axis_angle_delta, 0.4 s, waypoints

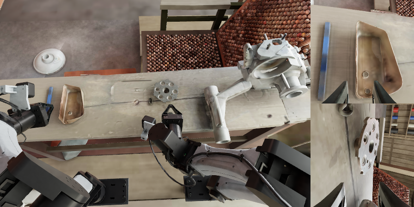R 256 -59 57, 90 -3 -43, 43 0 90, 36. L 259 356 116, 67 -14 -73, 2 -98 21, 27. Camera -6 17 715, 41 -3 -91, -4 -100 2

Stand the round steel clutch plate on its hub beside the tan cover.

right position: 0.7 0.9 -1.9; rotation: 0.05 -1.00 0.08 5.2; gripper: 3.6
left position: 0.0 0.1 0.0; rotation: 0.47 0.57 0.67 0.2; gripper: 2.8
